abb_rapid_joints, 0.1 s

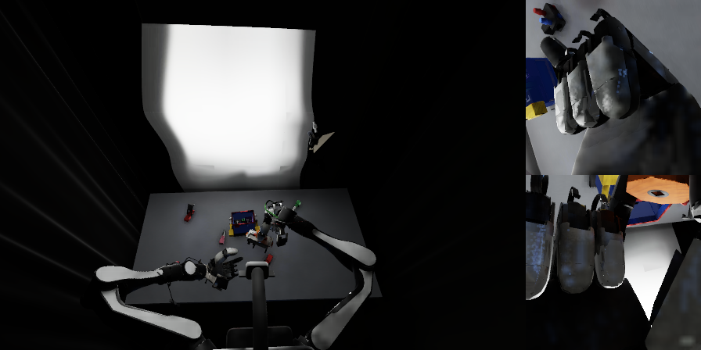R joints -4 -71 63 -23 -61 15, 404 -38 187, -32 72 -62, -76 19 62, 39, tips 30 107 76, 33 42 82, 25 75 10, 40 75 -2, 55 74 -17. L joints 50 -45 37 118 -11 146, 317 65 160, 84 -54 5, -10 -24 -97, 54, tips 32 -114 72, 34 -34 75, 16 -73 11, 30 -72 -4, 44 -72 -18. Camera -43 -9 1192, 62 -3 -79, -2 -100 3
T_ROB_R: MoveAbsJ [-3.8,-70.5,62.8,-22.7,-60.7,15.2], vmax, fine, tool0;
T_ROB_R: g_MoveTo 39.2;
T_ROB_R: Set_thumb [29.7,107.2,75.7];
T_ROB_R: Set_index [32.7,41.6,81.7];
T_ROB_R: Set_middle [24.9,74.9,9.9];
T_ROB_R: Set_ring [40.0,74.7,-1.7];
T_ROB_R: Set_little [55.1,74.2,-17.3];
T_ROB_L: MoveAbsJ [50.3,-44.5,37.4,118.4,-11.5,146.1], vmax, fine, tool0;
T_ROB_L: g_MoveTo 54.3;
T_ROB_L: Set_thumb [32.3,-114.2,72.2];
T_ROB_L: Set_index [34.0,-33.9,75.1];
T_ROB_L: Set_middle [16.2,-72.8,10.9];
T_ROB_L: Set_ring [30.4,-72.4,-3.7];
T_ROB_L: Set_little [43.8,-71.8,-17.8];

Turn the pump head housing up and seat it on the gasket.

T_ROB_R: MoveAbsJ [-0.2,-71.1,66.3,-17.4,-67.9,17.2], vmax, fine, tool0;
T_ROB_R: g_MoveTo 0.0;
T_ROB_R: Set_thumb [30.2,107.3,75.5];
T_ROB_R: Set_index [32.7,41.4,81.7];
T_ROB_L: MoveAbsJ [51.5,-50.5,37.7,122.4,1.1,149.0], vmax, fine, tool0;
T_ROB_L: g_MoveTo 60.3;
T_ROB_L: Set_thumb [32.5,-113.3,72.1];
T_ROB_L: Set_index [34.0,-34.1,75.1];
T_ROB_L: Set_ring [30.4,-72.4,-3.6];
